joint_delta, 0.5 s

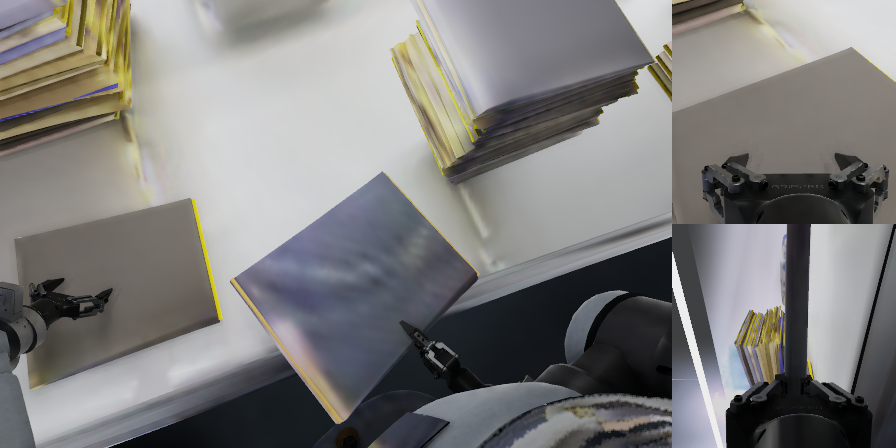R joints -120 72 12 92 103 16 -56, 205 -190 105, 100 6 -1, -1 1 -100, 14. L joints 20 -56 24 -41 -23 16 47, 680 224 46, 40 -51 -76, -79 -62 0, 102. Camera 115 49 1068, 31 -26 -91, -64 -77 0

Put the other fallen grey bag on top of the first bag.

R449456518700484536642486 L497463508579506449500500
